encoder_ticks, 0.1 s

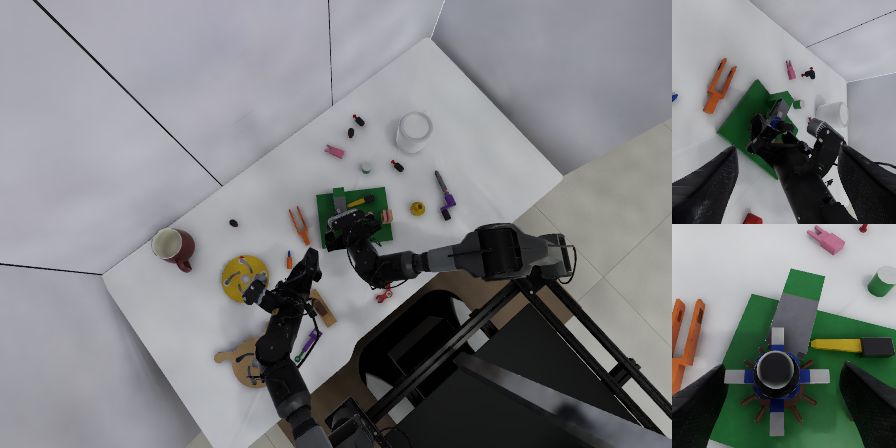R joints 58 130 -84 -60 51 111, 379 -3 65, 67 -20 -72, -26 -96 2, 82. L joints -6 81 -48 -68 39 26, 339 148 228, 50 -64 -59, 5 -65 76, 73. Camera 240 140 1022, 15 -12 -98, -63 -78 0
2703,3530,1087,1366,2634,3310,82,1981,2968,1503,1270,2495,2348,73

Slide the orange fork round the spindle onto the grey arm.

2703,3519,1090,1357,2629,3321,82,1981,2968,1503,1270,2495,2348,72
